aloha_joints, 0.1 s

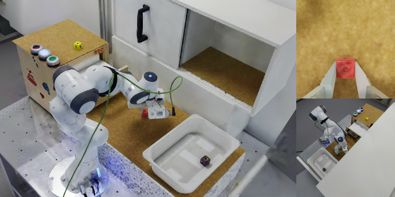R joints 16 -26 -28 -159 1 142 -17, -34 -395 21, 21 -16 -96, -62 -79 -1, 33. Camera -920 620 1294, 49 -58 -65, -73 -68 5
[0.278, -0.448, -0.489, -2.770, 0.021, 2.478, -0.297, 0.41]

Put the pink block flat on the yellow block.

[0.275, -0.458, -0.483, -2.766, 0.018, 2.464, -0.291, 0.30]
